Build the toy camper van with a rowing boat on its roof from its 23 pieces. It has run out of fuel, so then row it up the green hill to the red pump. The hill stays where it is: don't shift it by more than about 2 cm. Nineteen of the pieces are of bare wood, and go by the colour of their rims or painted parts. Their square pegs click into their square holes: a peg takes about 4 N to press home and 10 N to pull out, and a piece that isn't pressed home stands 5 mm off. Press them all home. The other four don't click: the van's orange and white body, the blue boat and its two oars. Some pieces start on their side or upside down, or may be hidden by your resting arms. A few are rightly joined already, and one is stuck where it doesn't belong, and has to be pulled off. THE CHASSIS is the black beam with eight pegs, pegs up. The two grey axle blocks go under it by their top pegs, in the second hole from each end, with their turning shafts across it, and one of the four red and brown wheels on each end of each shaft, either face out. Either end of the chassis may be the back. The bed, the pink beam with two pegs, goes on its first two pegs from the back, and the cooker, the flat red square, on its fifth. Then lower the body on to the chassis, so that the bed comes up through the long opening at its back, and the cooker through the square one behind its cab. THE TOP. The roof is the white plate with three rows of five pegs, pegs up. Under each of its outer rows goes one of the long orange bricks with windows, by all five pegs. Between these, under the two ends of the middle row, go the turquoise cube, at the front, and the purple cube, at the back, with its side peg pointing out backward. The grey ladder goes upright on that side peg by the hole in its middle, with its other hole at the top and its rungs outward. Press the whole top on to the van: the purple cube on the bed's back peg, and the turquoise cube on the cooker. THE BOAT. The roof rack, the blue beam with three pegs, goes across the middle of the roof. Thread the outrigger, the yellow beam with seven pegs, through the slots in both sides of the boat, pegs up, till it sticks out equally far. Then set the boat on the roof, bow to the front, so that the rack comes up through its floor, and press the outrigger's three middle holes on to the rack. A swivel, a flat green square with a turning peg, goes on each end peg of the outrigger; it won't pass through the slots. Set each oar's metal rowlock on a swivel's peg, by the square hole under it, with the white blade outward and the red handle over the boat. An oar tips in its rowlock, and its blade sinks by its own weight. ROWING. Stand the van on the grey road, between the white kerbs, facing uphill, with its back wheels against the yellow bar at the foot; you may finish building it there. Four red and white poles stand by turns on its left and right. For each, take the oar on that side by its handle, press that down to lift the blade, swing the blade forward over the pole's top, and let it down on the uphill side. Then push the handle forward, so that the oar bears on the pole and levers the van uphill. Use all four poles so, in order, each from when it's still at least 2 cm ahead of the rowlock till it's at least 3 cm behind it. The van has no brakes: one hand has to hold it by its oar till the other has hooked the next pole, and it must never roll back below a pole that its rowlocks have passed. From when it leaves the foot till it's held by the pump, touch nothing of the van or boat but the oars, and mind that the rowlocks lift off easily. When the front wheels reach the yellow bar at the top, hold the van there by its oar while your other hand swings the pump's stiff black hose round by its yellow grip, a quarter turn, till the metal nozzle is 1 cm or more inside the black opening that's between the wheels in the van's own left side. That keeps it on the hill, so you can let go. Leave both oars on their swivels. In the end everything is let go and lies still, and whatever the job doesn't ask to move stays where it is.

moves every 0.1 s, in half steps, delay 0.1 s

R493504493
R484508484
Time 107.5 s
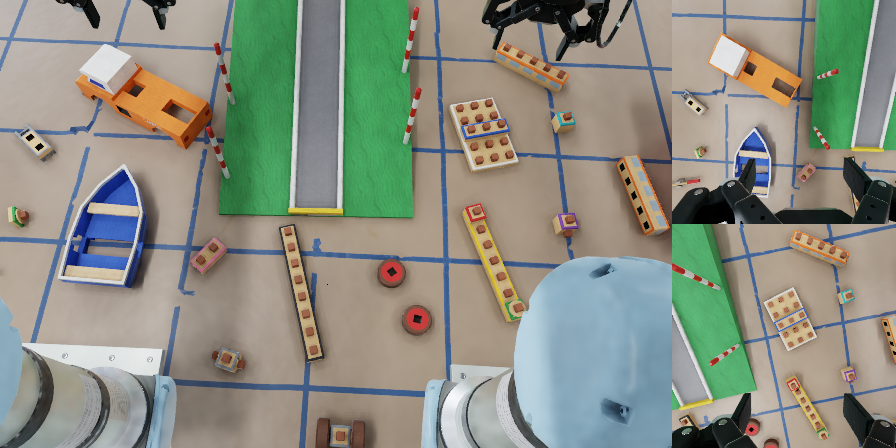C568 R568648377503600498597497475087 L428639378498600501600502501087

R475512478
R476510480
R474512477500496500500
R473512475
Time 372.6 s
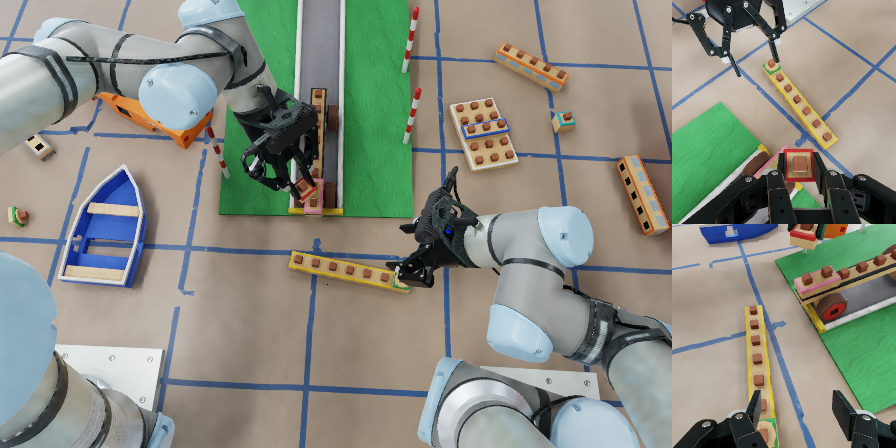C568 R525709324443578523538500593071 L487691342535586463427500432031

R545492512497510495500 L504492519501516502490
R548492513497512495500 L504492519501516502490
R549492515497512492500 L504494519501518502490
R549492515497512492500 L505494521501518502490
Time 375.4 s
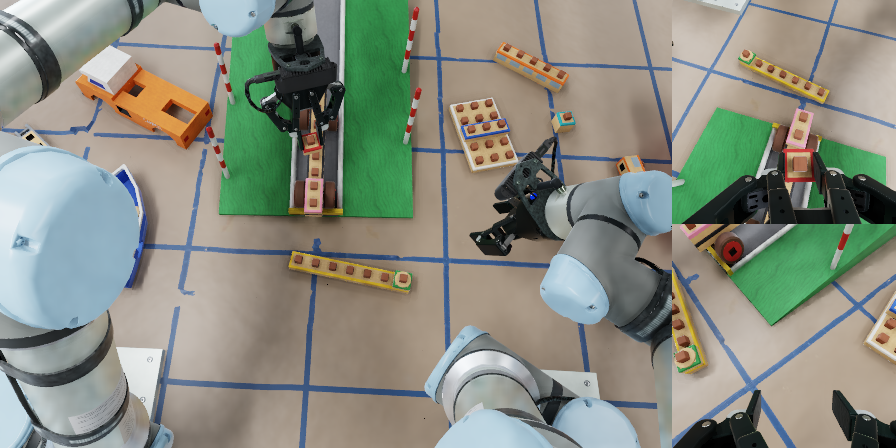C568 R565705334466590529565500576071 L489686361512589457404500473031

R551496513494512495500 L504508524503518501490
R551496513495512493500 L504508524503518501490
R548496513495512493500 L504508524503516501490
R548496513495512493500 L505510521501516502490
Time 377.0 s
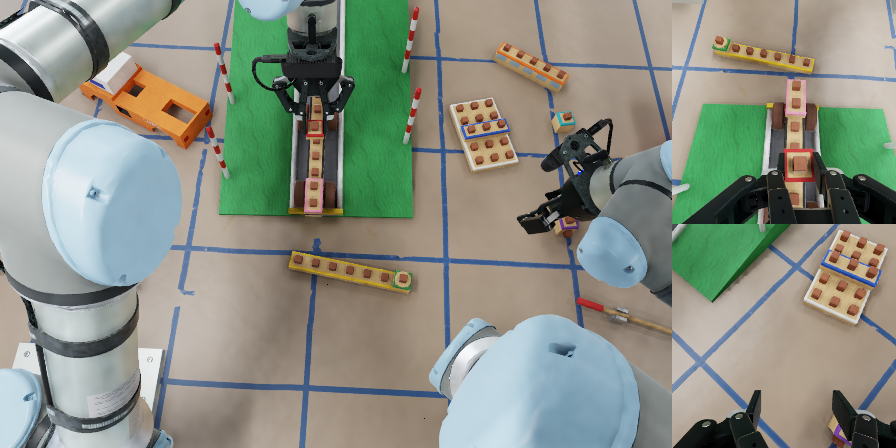C568 R587704340479595525579501562071 L490691371501591458400500498031

R551496513494512495500 L501526509500508500490
R551496513494512495500 L503528508500508500490
R548498513495512496500 L503526508500506500490
R548498513495512496500 L503524508
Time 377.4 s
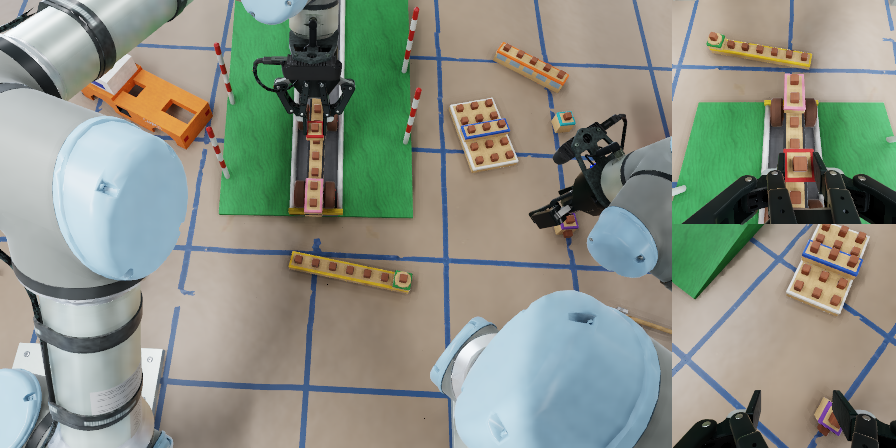C568 R593703342483596524582500558071 L490694372499591458400500501031

R548498513495512496500 L503522505
R549498515495512496500 L502520503
R549500515494512495500 L502520503
R549500515494512495500 L501520502
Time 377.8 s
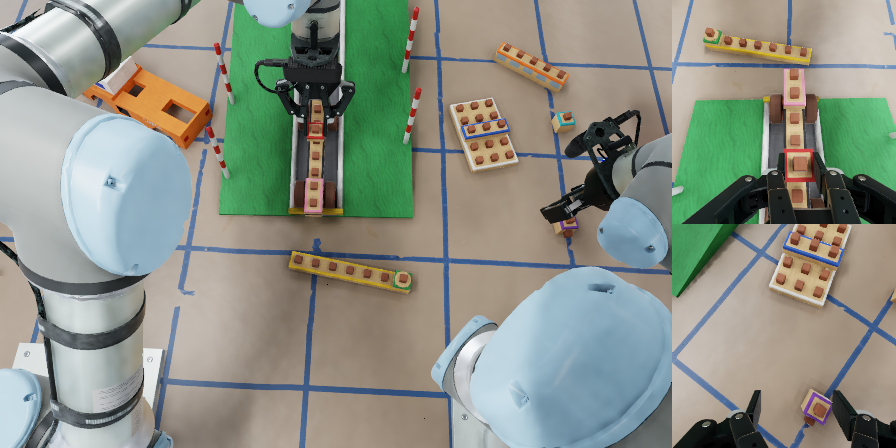C568 R598703343485596522584500554071 L490696373499591458400500502031

R549500515492512496500 L501520502
R551500513492512496500 L500520500
R548498513493510497500 L500518500
R548500513493510497500 L500516500
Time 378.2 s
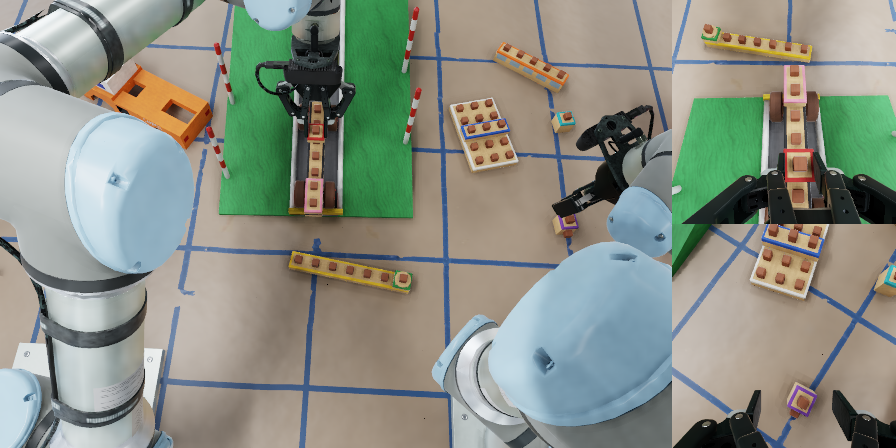C568 R604703345488597520587500549071 L491698374499591458400500503031

R548500513493510497500 L502512499
R548500513493512497500 L502510499
R548500513493512497500 L502508499
R548500513493512497500 L502506499
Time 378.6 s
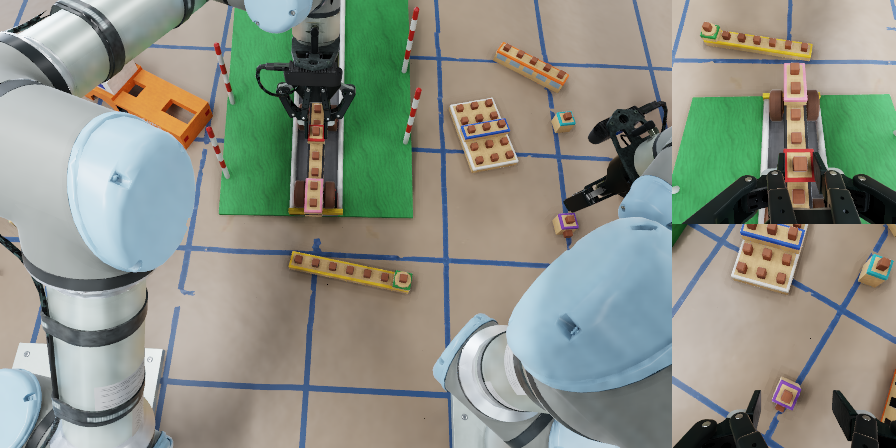C568 R610703346490598518589500546071 L491699374499591458400500503031

R549500515493512497500 L501506497
R551500513493512497500 L501504497
R547500511495510496500 L501504497
R547502511493510497500
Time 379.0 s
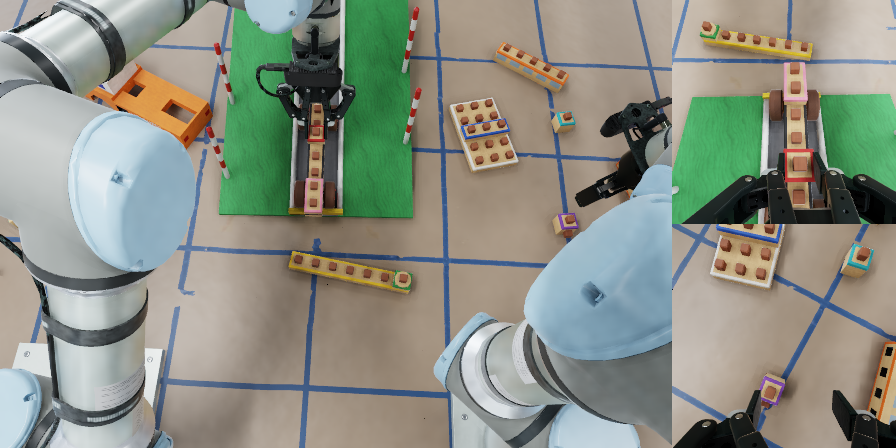C568 R615703348492598516591500541071 L491699374499591458400500503031

R547502511493510497500
R548502513493512497500
R548502513493512497500
R549502515493512497500
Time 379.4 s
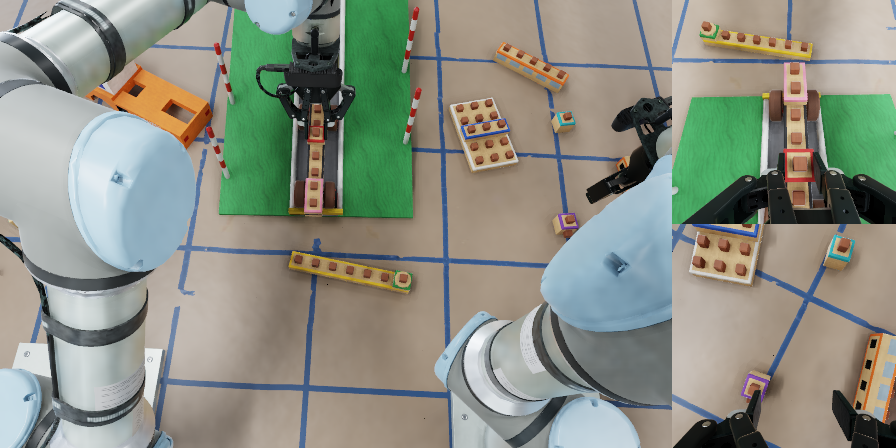C568 R621704349494599513593500537071 L491699374499591458400500503031

R549502515493512497500
R551502513493512497500
R547502511493510497500
R547504511494510499500
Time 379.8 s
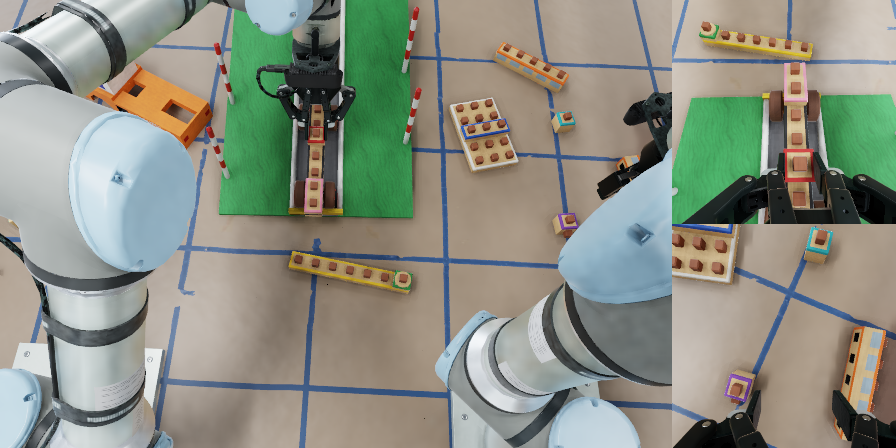C568 R627704351496599511594500533071 L491699373499591458400500503031

R545504512494510499500
R547506511494510499500
R548506513493512497500
R548506513493512497500
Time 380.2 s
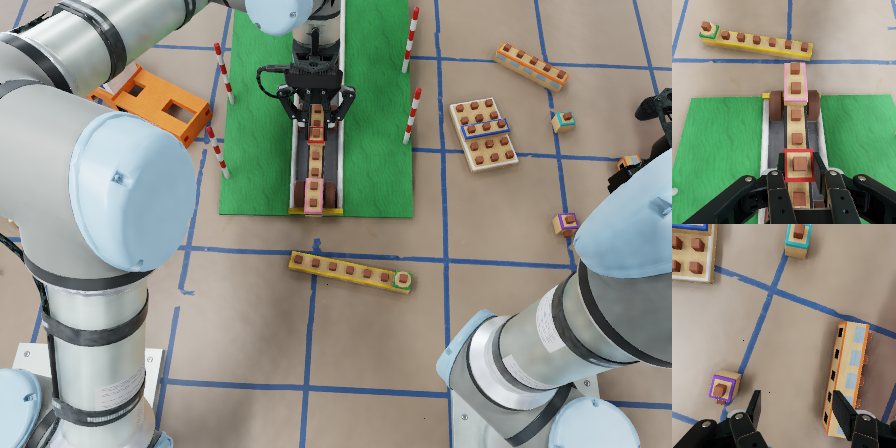C568 R632704352497600509596500529071 L491699373499591458400500503031

R548506513492512498500
R548506513492512498500
R545506512494510499500
R542506512494510499500
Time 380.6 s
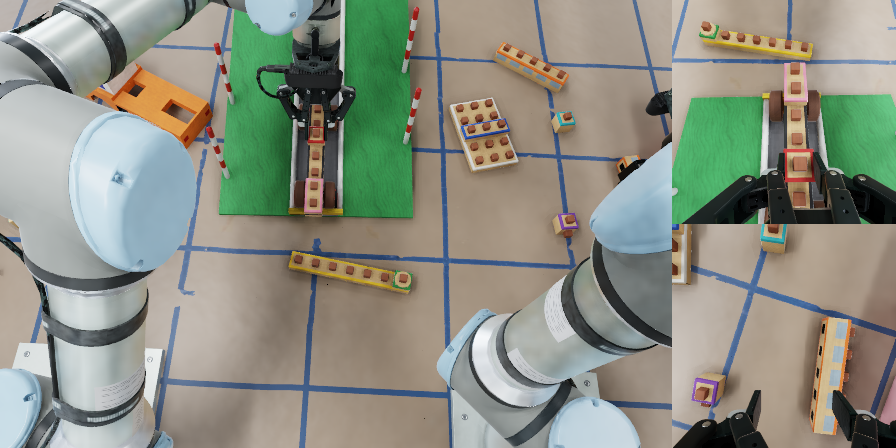C568 R637705354499600506597500524071 L491699373499591458400500503031

R538508510494508499500
R536508509494508499500
R535508508494508499500
R532508507496508501500
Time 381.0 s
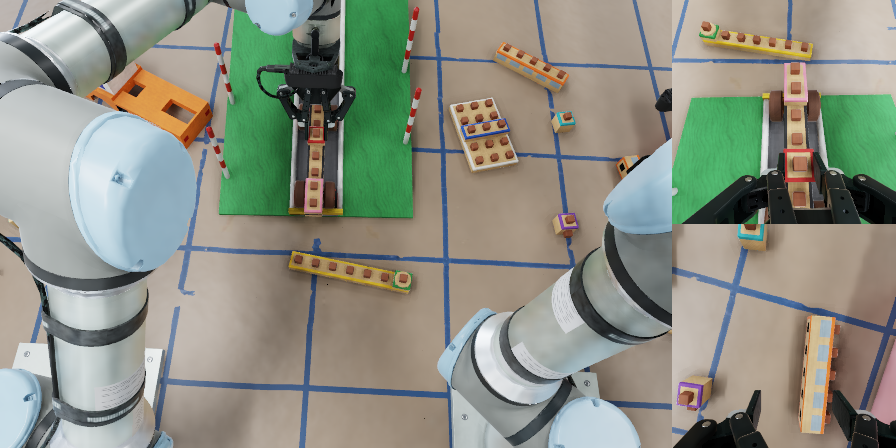C568 R642706355499600504598500521071 L491699373499591458400500503031

R529508507496506501500
R526508506497506499500
R523508506497506499500
R521506505
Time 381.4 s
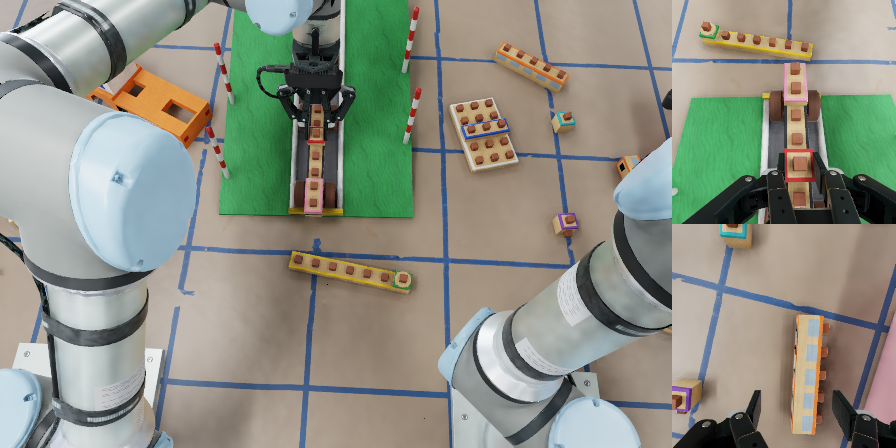C568 R645707356500600502598500518071 L491699373499591458400500503031

R518506505
R518504505497504499500
R515504504
R512504504
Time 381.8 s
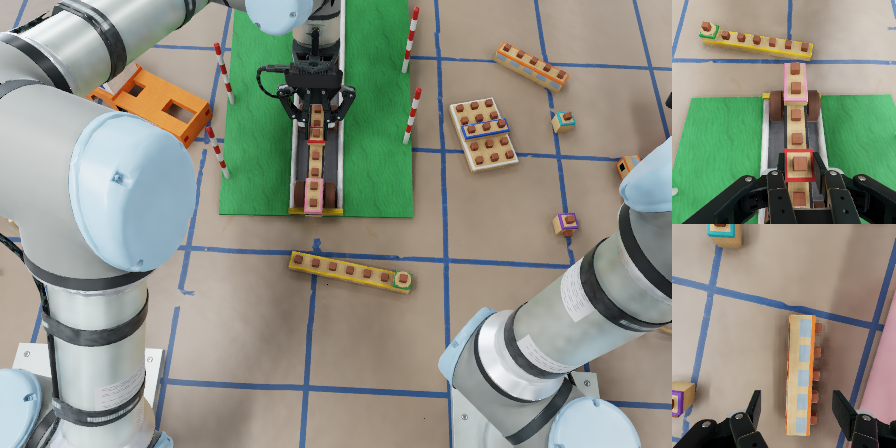C568 R648708357500600501599500517071 L491699373499591458400500503031

R511506502
R508508502
R508508502
R508508502
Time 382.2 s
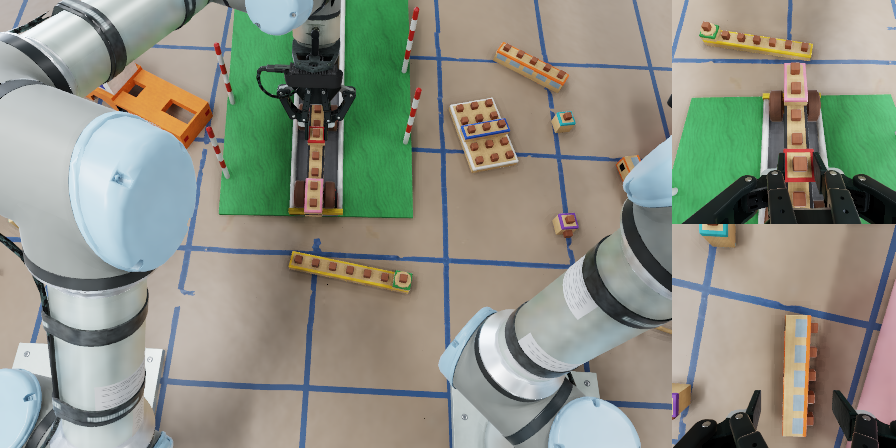C568 R649708357500600500599500516071 L491699373499591458400500503031

R508506502
R508506502
R508506502
R507506503
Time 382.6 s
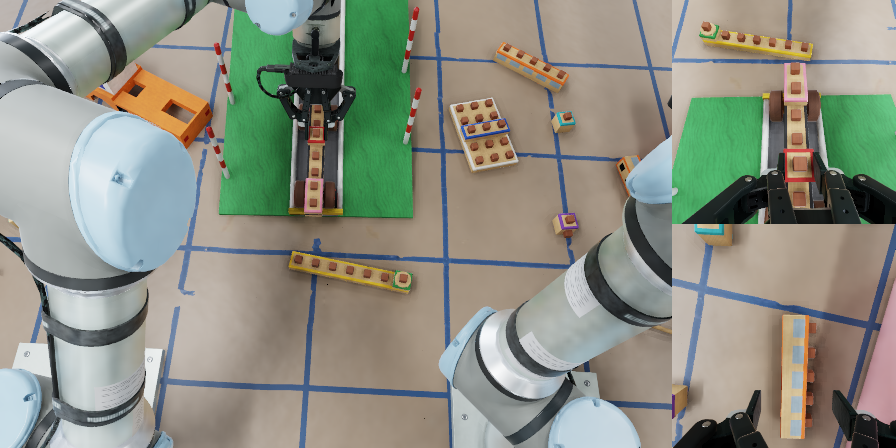C568 R649709357500600500599500516071 L491699373499591458400500503031

R507506503
R507506503500502500500
R507506503
R508506502
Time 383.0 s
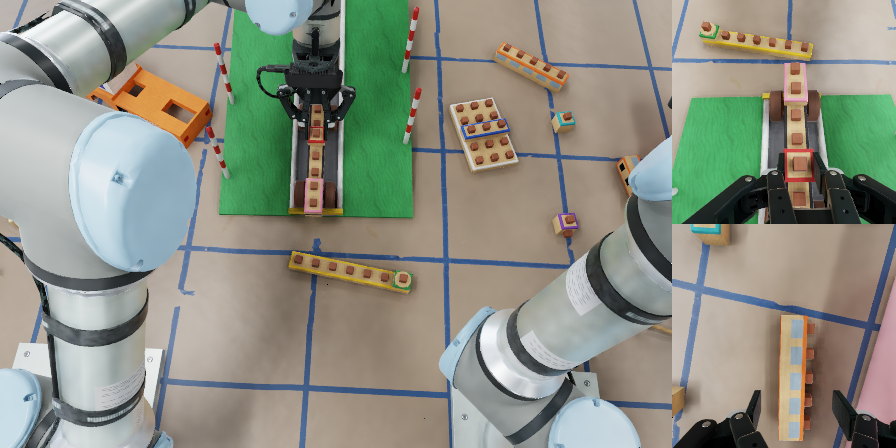C568 R650710357500600500599500516071 L491699373499591458400500503031

R506506501
R506504501
R504502499
hold
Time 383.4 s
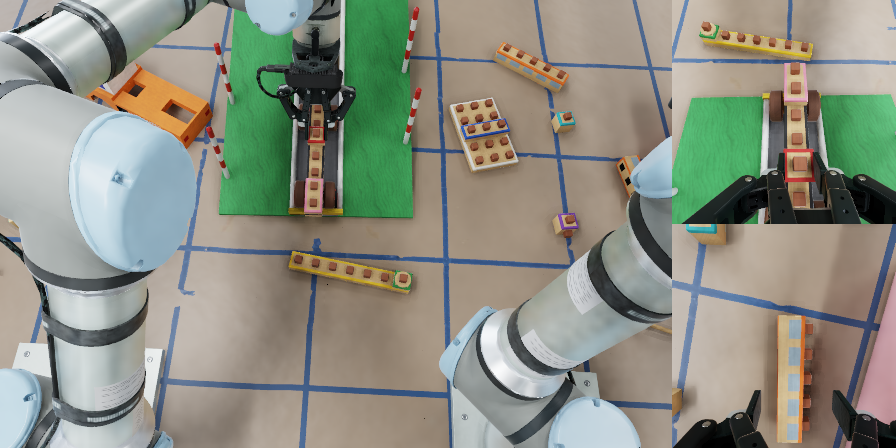C568 R651711357500600500599500515071 L491699373499591458400500503031

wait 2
L498500501
L498502501503500501490
hold
L498506501
L498504501
L500506500
L500506500
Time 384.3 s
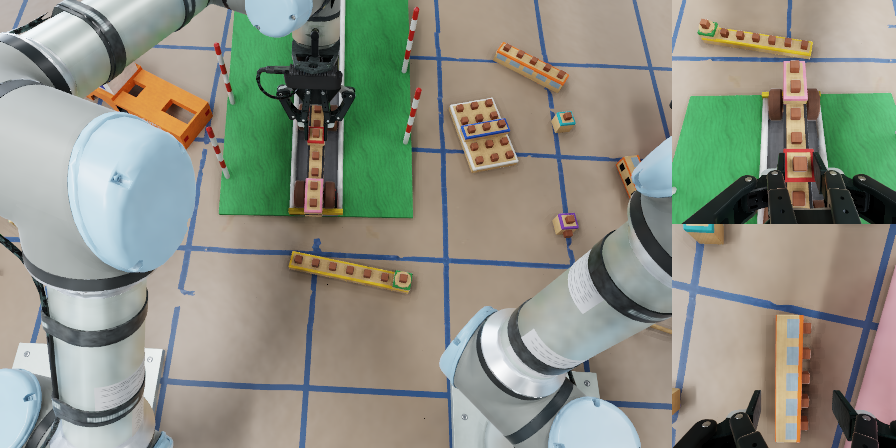C568 R651711357500600500599500515071 L490700374499591459400500503031

L500506500
L500506500
L500508500
L501508502
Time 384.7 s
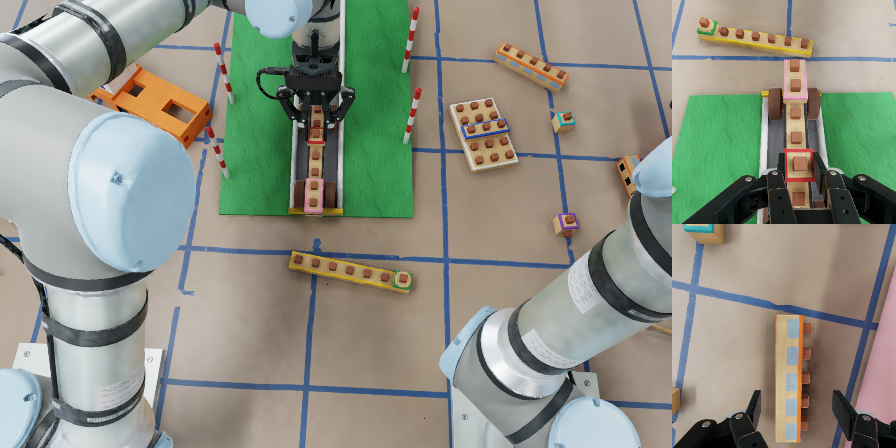C568 R651711357500600500599500515071 L490700374499591459400500503031

L500508500
L500506500
L500506500
L500504500
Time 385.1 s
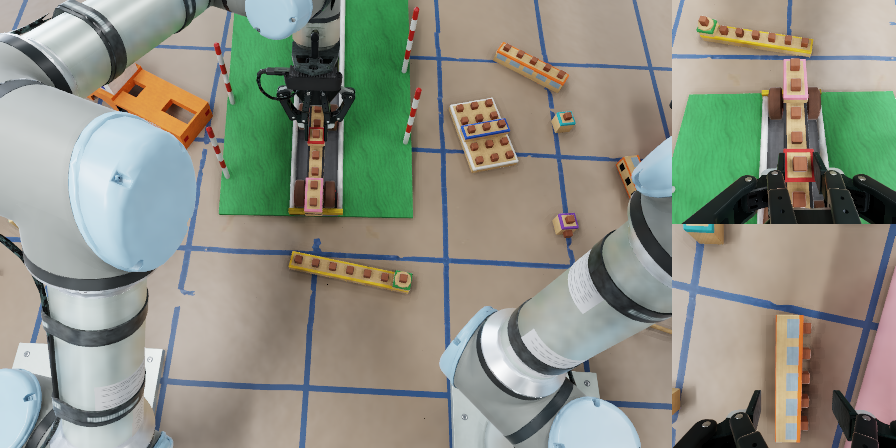C568 R651711357500600500599500515071 L491701374499591459400500503031

L500504500
L500504500
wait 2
L500504500
L500506500
L500506500
L500508500
L500508500
L500508500
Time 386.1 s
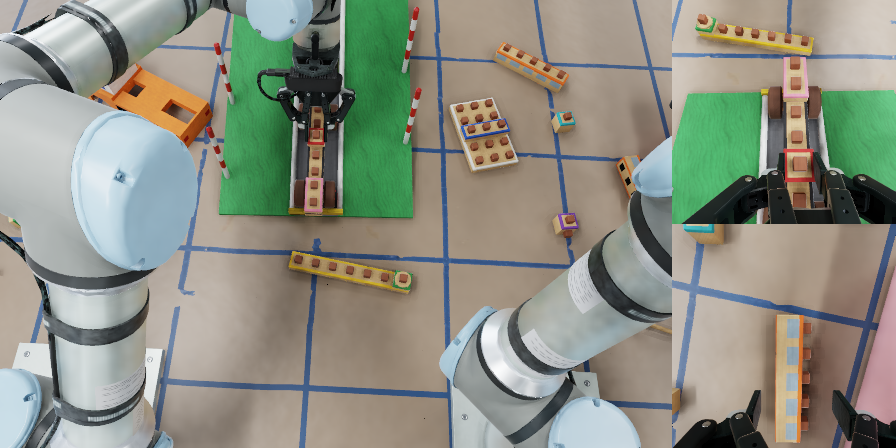C568 R651711357500600500599500515071 L491702374499591459400500503031

L500510500
L500508500
L500508500
L500508500
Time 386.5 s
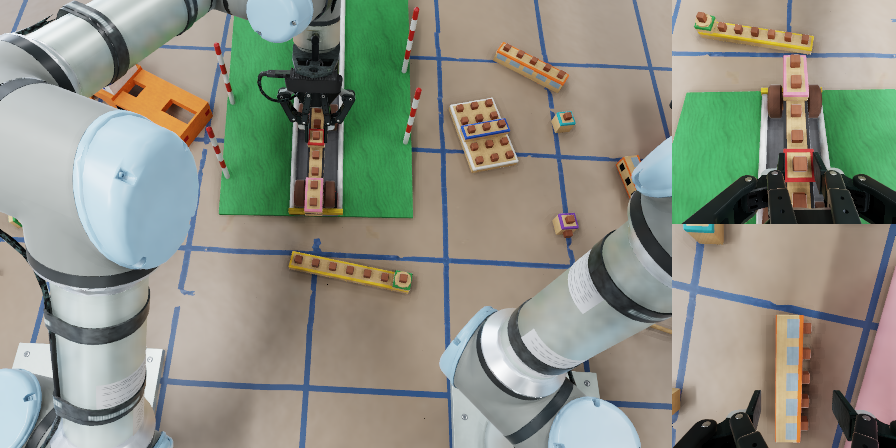C568 R651711357500600500599500515071 L491703374499591459400500503031

L500508500
L500506500
L499506498
L499506498
L499506498
L499506498
L499506498
L499506498
L499506498
L499506498
L499506498
L499506498
L499506498
L499506498
L499506498500500500522
L499506498500500500522
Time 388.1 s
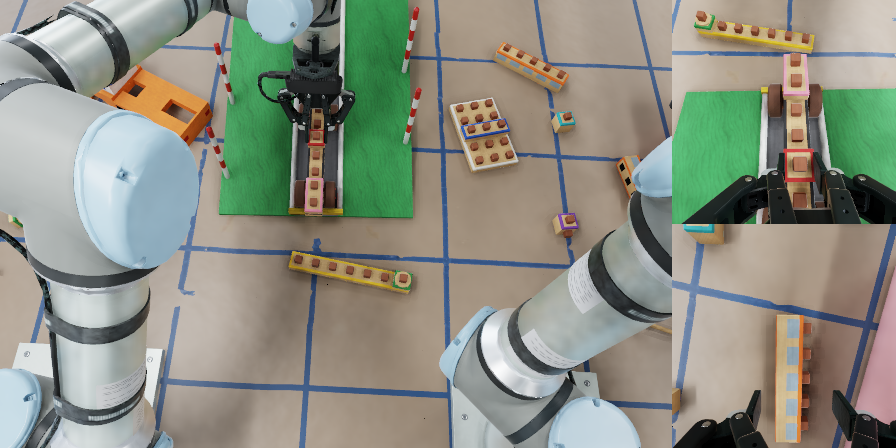C568 R651711357500600500599500515071 L491703374499591459400500503031

L500506500500500500522
L500506500500500500522
L498506501498500501522
L500502500500500500508
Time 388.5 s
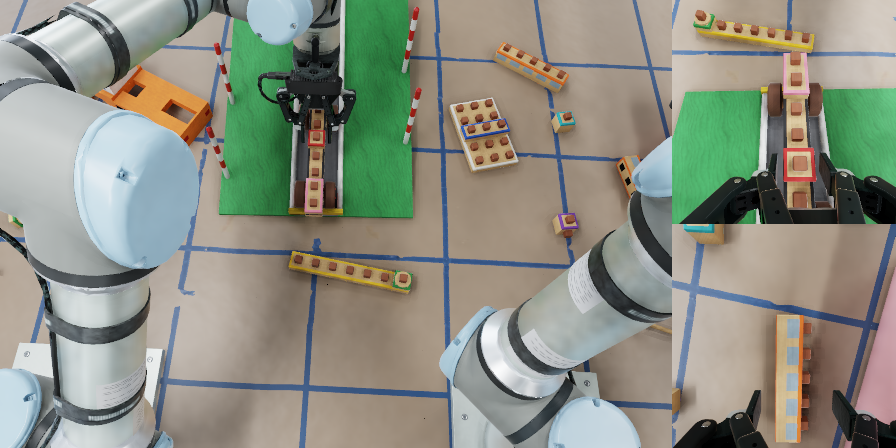C568 R651711357500600500599500515071 L491704374499591459400500503049

hold
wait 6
L499486506
L500476510
L500476510
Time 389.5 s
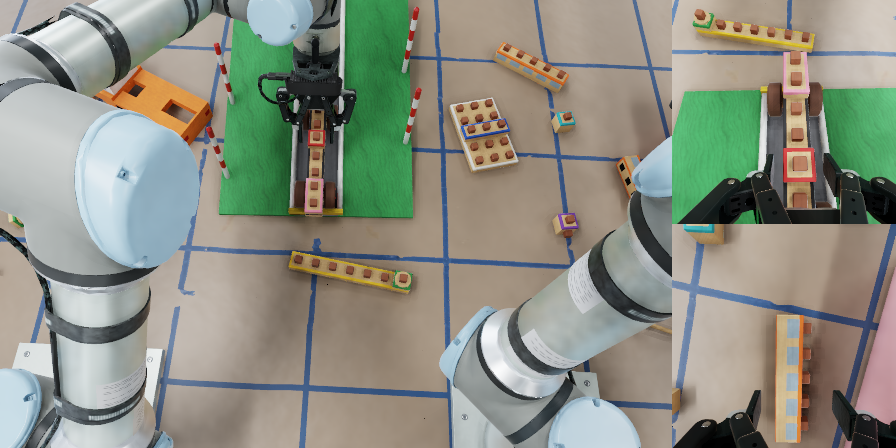C568 R651711357500600500599500515071 L491704374499591459400500503053

L500468514
L500464517
L499460520
L500462517
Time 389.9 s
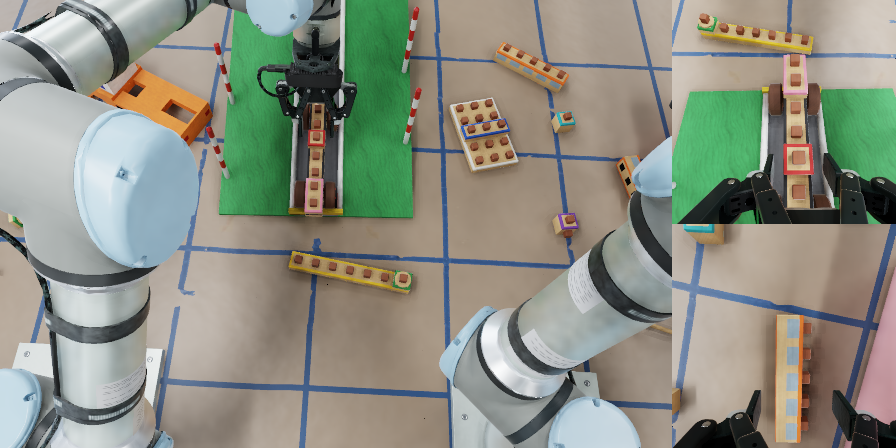C568 R651711357500600500599500515071 L491700376499591459400500503053

L500462517
L500464517
L500472514
L500482510
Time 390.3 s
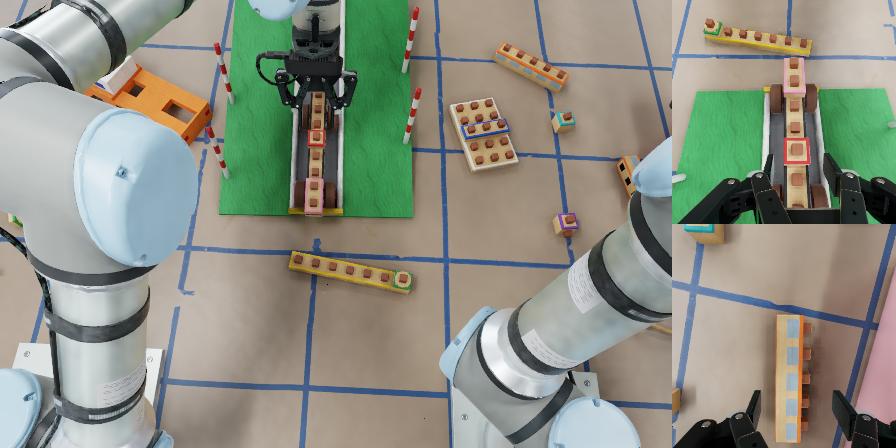C568 R651711357500600500599500515071 L491695378499591460400500503053

L500492507
L498498504
hold
hold
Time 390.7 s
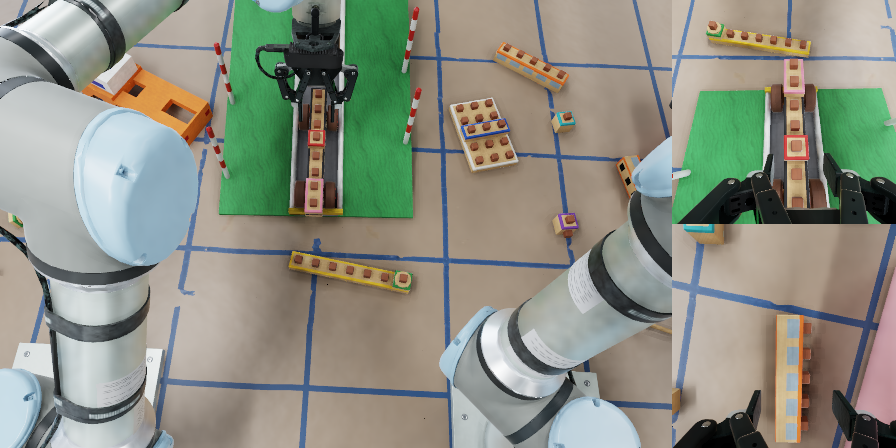C568 R651711357500600500599500515071 L491693379499591460400500503053

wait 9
R498512501
R498522501
R498526501
R498534501
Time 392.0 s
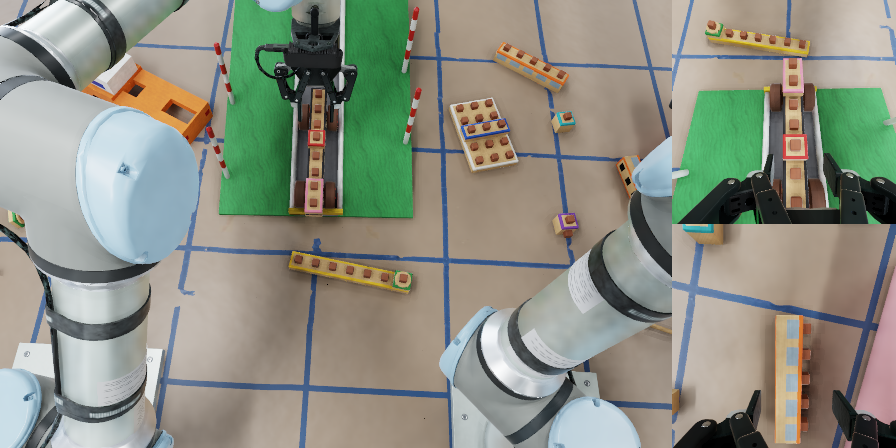C568 R651711357500600500599500515071 L490694379499591459400500503053

R498534501
R498534501
R500532500
R499530498
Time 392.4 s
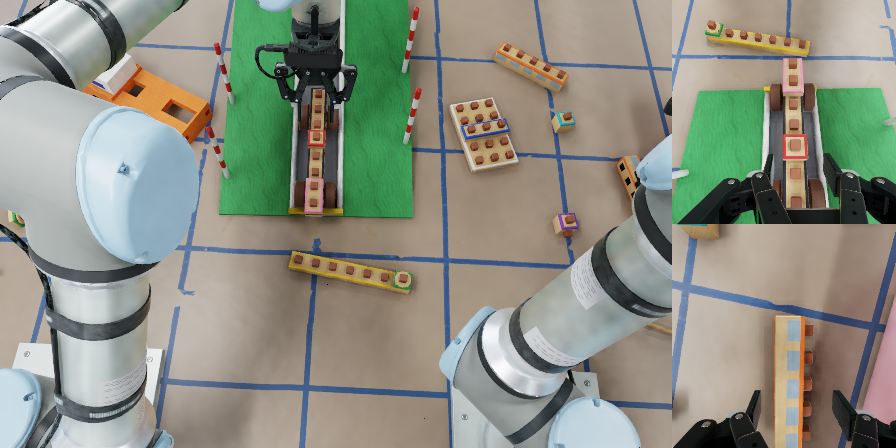C568 R651715358500600500599500515071 L490694379499591459400500503053

R499528498
R499526498
R499524498
R499522498
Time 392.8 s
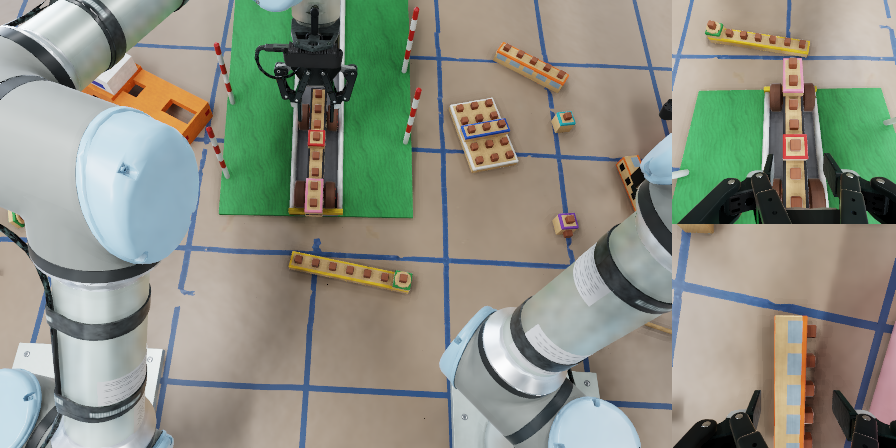C568 R651718358500600500599500515071 L490694379499591459400500503053

R499520498
R500518500
R500516500
R500516500
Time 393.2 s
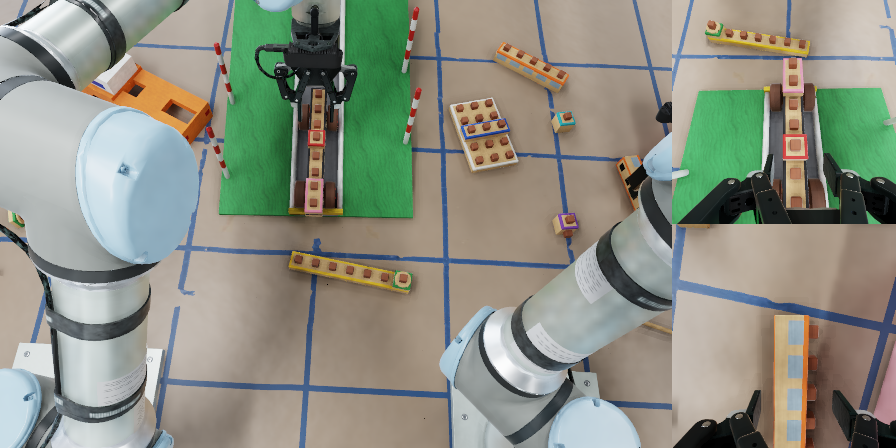C568 R651720358500600500599500515071 L490694379499591459400500503053

R499514498
R499514498
R499512498
R499512498
